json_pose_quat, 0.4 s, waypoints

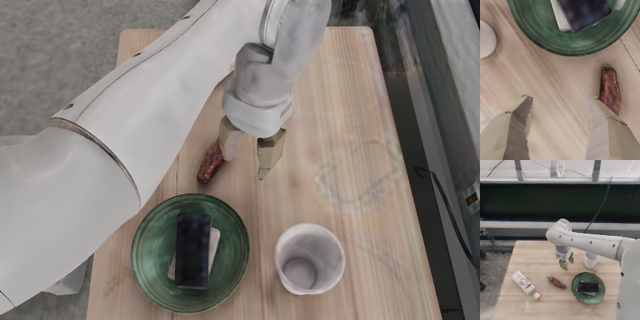R 541 -77 137, -7 -18 -98, -81 59 -5, 73. Camera 505 -377 731, 4 45 -89, 100 -7 0
{"arm": {"position": [0.541, -0.077, 0.137], "rotation": [0.075, 0.448, -0.888, 0.066], "gripper": 0.073}}

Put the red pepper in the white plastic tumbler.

{"arm": {"position": [0.510, 0.035, 0.081], "rotation": [0.150, 0.479, -0.861, 0.084], "gripper": 0.074}}
